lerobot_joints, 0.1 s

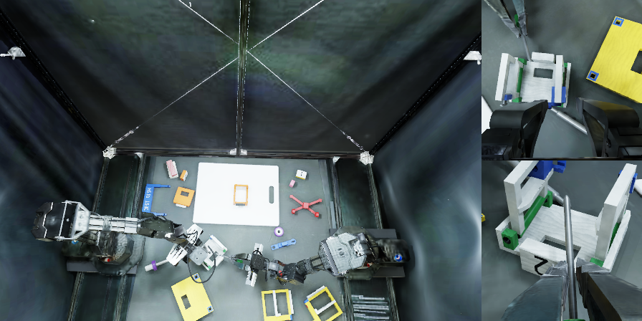R joints 17 28 42 37 -62 -13, -36 18 54, 25 94 -22, 97 -25 2, 5. L joints 4 -10 45 -23 38 55, -23 154 89, -23 -32 -92, -81 58 0, 36. Camera -177 10 1254, 42 -2 -91, 2 -100 3
{"right_j1.pos": 16.9, "right_j2.pos": 27.7, "right_j3.pos": 41.9, "right_j4.pos": 37.4, "right_j5.pos": -61.6, "right_j6.pos": -12.7, "right_grip.pos": 7, "left_j1.pos": 4.4, "left_j2.pos": -10.3, "left_j3.pos": 44.5, "left_j4.pos": -22.6, "left_j5.pos": 38.5, "left_j6.pos": 54.8, "left_grip.pos": 57}

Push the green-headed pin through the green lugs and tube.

{"right_j1.pos": 16.9, "right_j2.pos": 27.7, "right_j3.pos": 41.9, "right_j4.pos": 37.4, "right_j5.pos": -61.6, "right_j6.pos": -12.7, "right_grip.pos": 0, "left_j1.pos": 4.3, "left_j2.pos": -10.3, "left_j3.pos": 44.2, "left_j4.pos": -23.0, "left_j5.pos": 38.5, "left_j6.pos": 54.8, "left_grip.pos": 58}
